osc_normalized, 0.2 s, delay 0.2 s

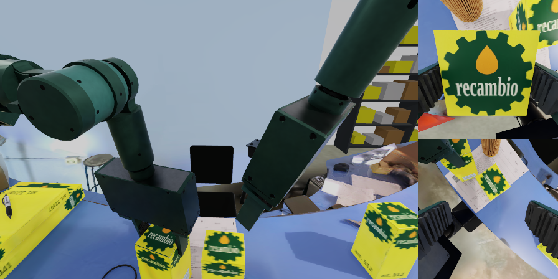R 286 -75 250, 23 26 -94, 76 -65 1, 80. L 321 92 134, 15 -6 -99, -35 -94 1, 75. Base. Camera 43 1 451, 93 1 -38, 1 -100 -1

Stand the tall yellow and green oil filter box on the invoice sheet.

[0.000, 0.000, 0.000, 0.000, 0.000, 0.000, -1.00, 0.000, 0.000, 0.000, 0.000, 0.000, 0.000, -1.00, 0.000, 0.000, 0.000]
